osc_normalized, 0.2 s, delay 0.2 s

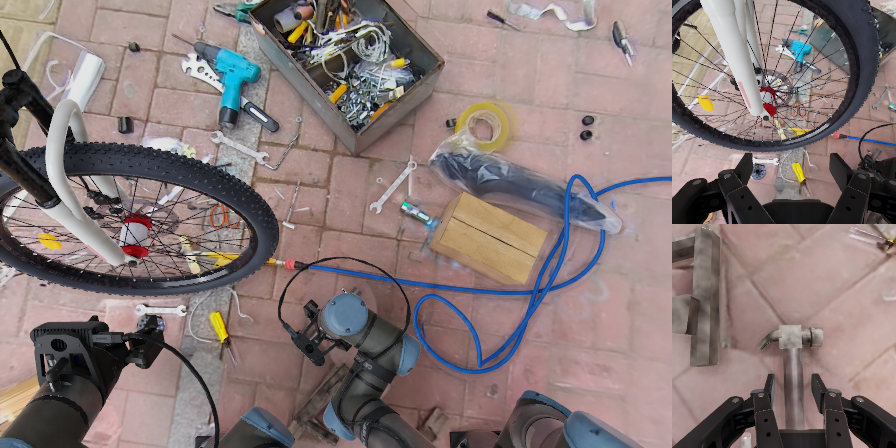R 319 67 34, -18 19 -96, 72 70 0, 45. L 374 367 434, 49 1 -87, 0 -100 -2, 87. Camera 424 33 1199, 13 0 -99, -2 -100 0

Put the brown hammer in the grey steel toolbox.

[-0.005, 0.005, -0.027, -0.002, 0.001, 0.016, -0.03, 0.000, 0.000, 0.000, 0.000, 0.000, 0.000, -1.00]
